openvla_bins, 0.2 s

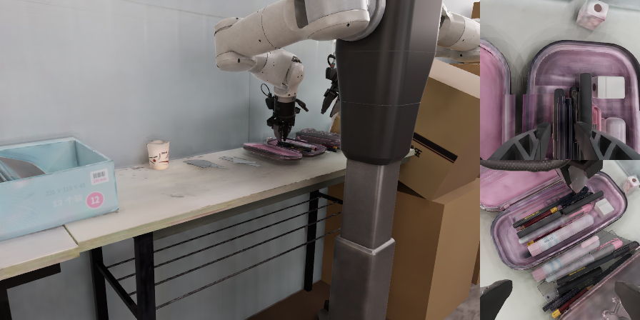R 318 -169 1302, -47 87 17, -14 -26 96, 82. L 154 -76 1320, 2 82 58, 75 -39 53, 20. Camera 315, 1 -97 -26

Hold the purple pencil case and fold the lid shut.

128 128 128 128 128 128 255 124 111 121 129 128 128 61
